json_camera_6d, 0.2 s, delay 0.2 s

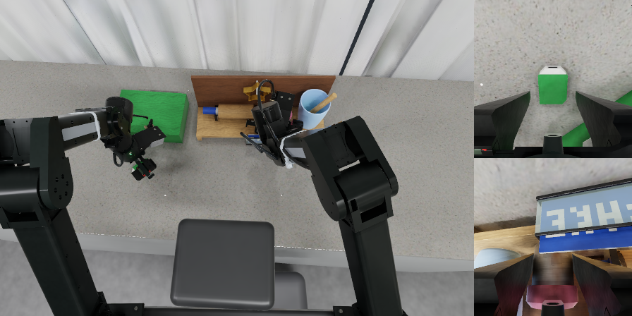R 124 -103 860, 20 -37 91, -96 -24 12, 46. L -270 18 837, 2 37 93, -66 -69 29, 59. Camera 814, -2 -37 -93
{"right": {"position": [0.124, -0.103, 0.860], "rotation": [-0.170, 0.897, 0.408, -0.964, -0.236, 0.118], "gripper": 0.046}, "left": {"position": [-0.270, 0.018, 0.837], "rotation": [-0.752, 0.617, -0.232, -0.659, -0.694, 0.289], "gripper": 0.059}}

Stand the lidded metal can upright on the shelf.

{"right": {"position": [0.125, -0.102, 0.862], "rotation": [-0.171, 0.899, 0.403, -0.964, -0.237, 0.117], "gripper": 0.061}, "left": {"position": [-0.270, 0.018, 0.837], "rotation": [-0.752, 0.618, -0.232, -0.659, -0.694, 0.289], "gripper": 0.058}}
